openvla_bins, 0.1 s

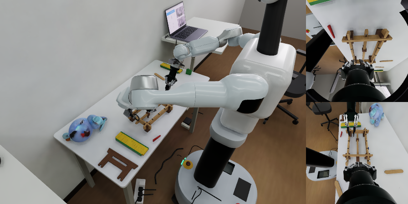R 96 -73 1351, -30 89 34, -76 -44 48, 6. L 5 47 1223, 50 18 85, -72 -47 52, 24. Camera 962, 0 -74 -67

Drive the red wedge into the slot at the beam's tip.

128 128 128 128 128 128 17 126 138 118 127 129 129 72
